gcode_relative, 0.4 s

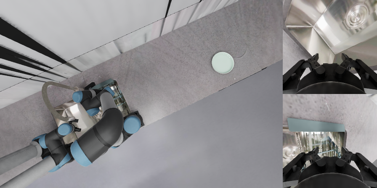R 325 -194 257, 0 -47 -88, 0 -88 47, 85. L 169 186 250, 1 33 -94, -59 -76 -27, 85. Camera 83 -416 1422, 8 -3 -100, -43 -90 -1

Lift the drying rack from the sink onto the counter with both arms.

T2 G91 G1 X6.1 Y-18.7 Z0.7 A-1.7 B-3.7 C2.2 S84.9
